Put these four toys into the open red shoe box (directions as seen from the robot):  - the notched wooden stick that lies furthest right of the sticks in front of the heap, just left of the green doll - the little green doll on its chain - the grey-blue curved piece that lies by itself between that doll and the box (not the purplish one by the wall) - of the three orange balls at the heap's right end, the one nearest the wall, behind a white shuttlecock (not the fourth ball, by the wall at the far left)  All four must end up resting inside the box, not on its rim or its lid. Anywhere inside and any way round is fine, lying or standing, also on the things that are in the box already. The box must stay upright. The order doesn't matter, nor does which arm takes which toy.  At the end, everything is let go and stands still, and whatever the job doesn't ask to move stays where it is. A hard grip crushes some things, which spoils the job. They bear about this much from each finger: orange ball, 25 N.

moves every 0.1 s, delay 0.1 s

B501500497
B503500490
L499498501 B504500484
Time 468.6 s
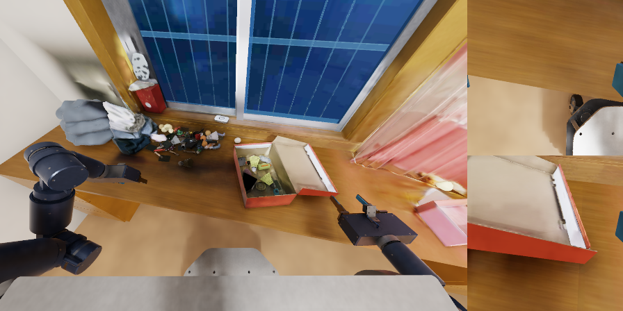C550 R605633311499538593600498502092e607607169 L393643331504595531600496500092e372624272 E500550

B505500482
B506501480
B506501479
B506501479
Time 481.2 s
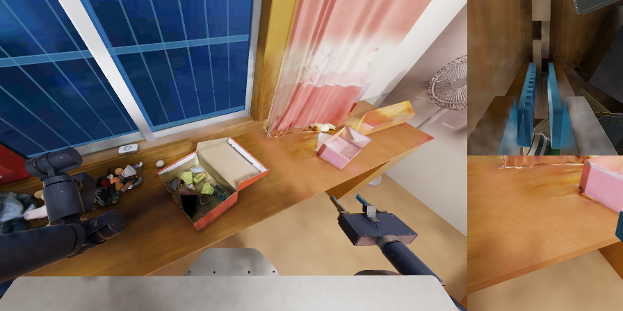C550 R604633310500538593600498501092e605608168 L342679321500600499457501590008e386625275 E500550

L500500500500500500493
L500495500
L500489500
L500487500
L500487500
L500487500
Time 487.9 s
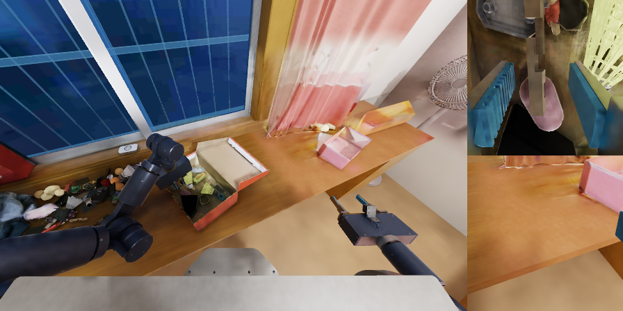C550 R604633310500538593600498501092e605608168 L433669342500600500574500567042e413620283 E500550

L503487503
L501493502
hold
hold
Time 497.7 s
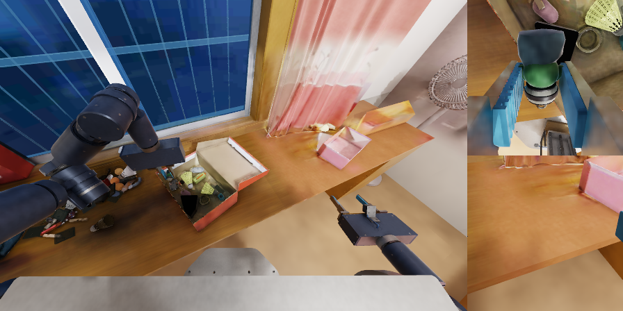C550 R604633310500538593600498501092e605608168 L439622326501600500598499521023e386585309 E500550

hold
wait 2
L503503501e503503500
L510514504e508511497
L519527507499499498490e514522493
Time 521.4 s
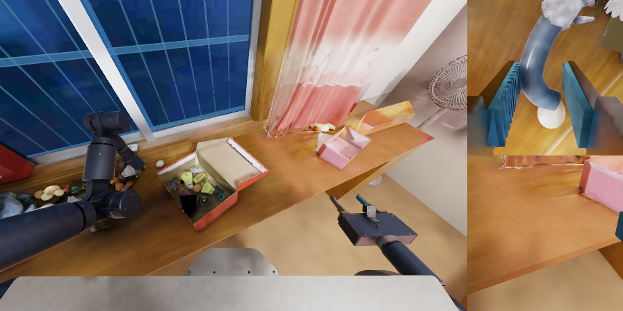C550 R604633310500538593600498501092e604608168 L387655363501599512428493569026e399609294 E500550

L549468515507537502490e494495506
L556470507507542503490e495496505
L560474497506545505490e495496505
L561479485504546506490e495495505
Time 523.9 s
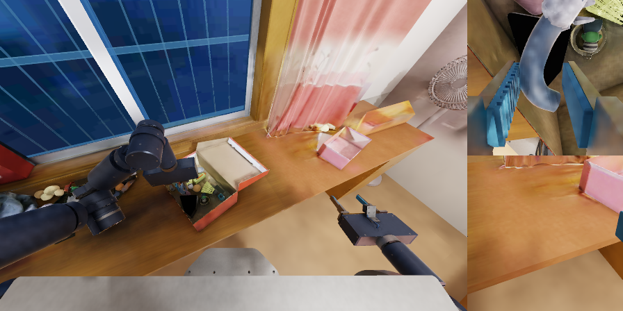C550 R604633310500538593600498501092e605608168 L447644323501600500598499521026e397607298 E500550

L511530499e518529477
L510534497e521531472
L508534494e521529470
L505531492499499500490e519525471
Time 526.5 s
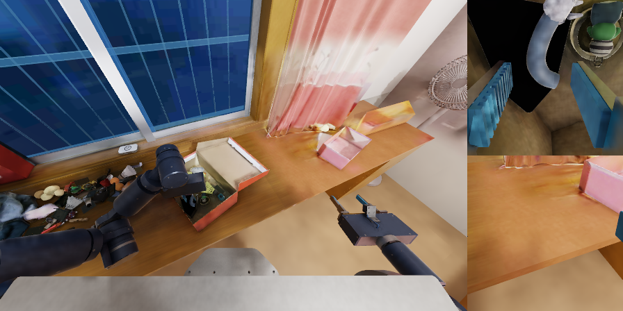C550 R604633310500538593600498501092e605608168 L451662320499600500598501521037e408621285 E500550

L501493501e500495505
L504478503500499499500e496485517
L506462504500499498500e491473529
L503452502e488464535
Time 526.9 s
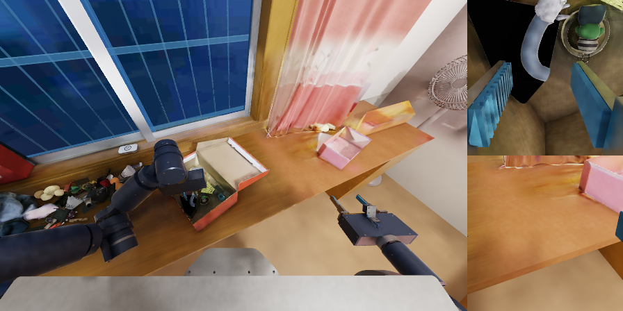C550 R604633310500538593600498501092e605608168 L454650321502600499597498523037e406613292 E500550

L498450499e488460533
L494457497500502501500e489464527
L494474497500502502500e493476516
L497490499e498490506
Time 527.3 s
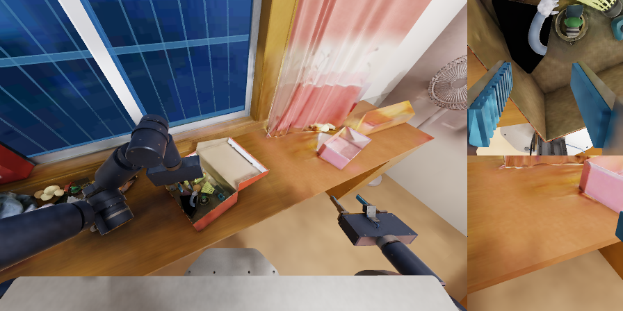C550 R604633310500538593600498501092e605608168 L452635320501600499598500521037e403602301 E500550

L499498500
hold
hold
hold
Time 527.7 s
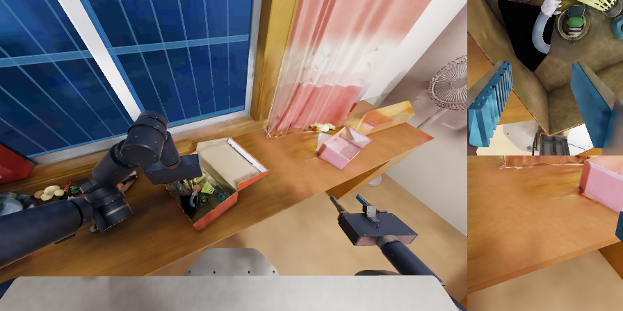C550 R604633310500538593600498501092e605608168 L452635320500600499598500521037e402601302 E500550

hold
hold
hold
hold
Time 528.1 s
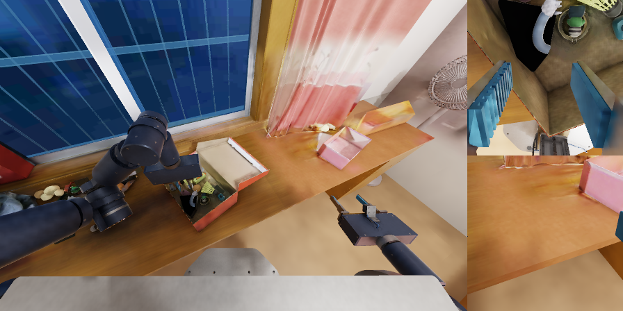C550 R604633310500538593600498501092e605608168 L452635320500600499598500521037e402601302 E500550

hold
hold
hold
hold
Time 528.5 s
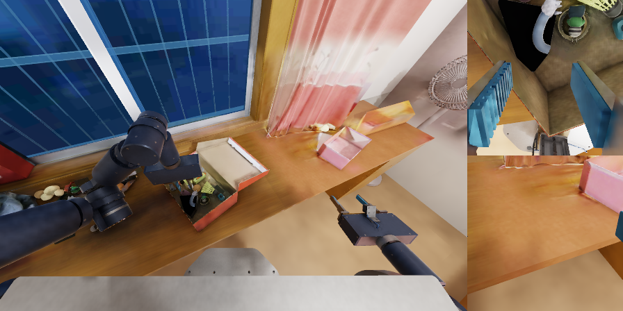C550 R604633310500538593600498501092e605608168 L452635320500600499598500521037e402601302 E500550

hold
hold
hold
hold
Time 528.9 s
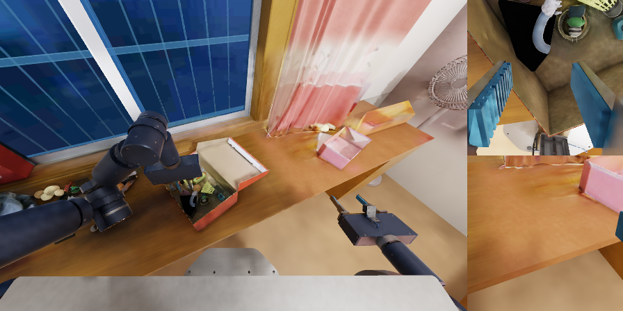C550 R604633310500538593600498501092e605608168 L452635320500600499598500521037e402601302 E500550

done
